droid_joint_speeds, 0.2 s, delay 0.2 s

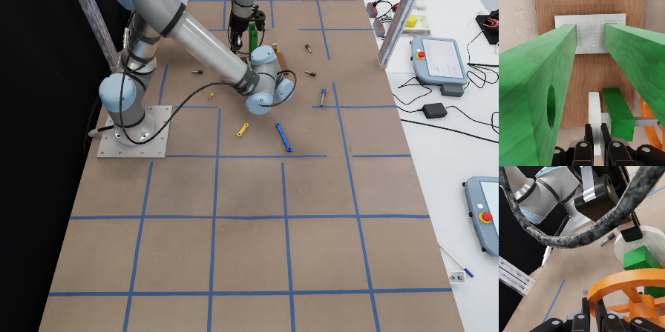R joints 81 -63 108 -66 -56 -123, 346 -146 108, -67 68 -30, 64 34 -69, 10. L joints -121 -108 -102 -70 83 -39, 369 -41 109, -21 -3 -98, 15 -99 0, 11. Camera 426 -1138 1018, 0 51 -86, 100 -1 0

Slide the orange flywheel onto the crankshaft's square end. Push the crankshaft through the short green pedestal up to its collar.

[0.02, -0.16, 0.12, -0.21, 0.03, 0.30, 1.00, 0.00, 0.00, 0.00, 0.00, 0.00, 0.00, 1.00]
